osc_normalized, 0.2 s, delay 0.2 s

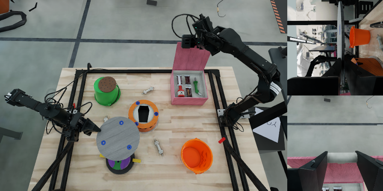R 343 -264 322, 76 -3 -65, -4 -100 0, 40. L -90 215 238, -34 -94 0, 0 0 -100, 4. Camera -254 5 919, 44 1 -90, -1 -100 -2

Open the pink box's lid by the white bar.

[0.022, -0.001, -0.004, -0.001, -0.017, -0.001, 1.00, 0.000, 0.000, 0.000, 0.000, 0.000, 0.000, 1.00]
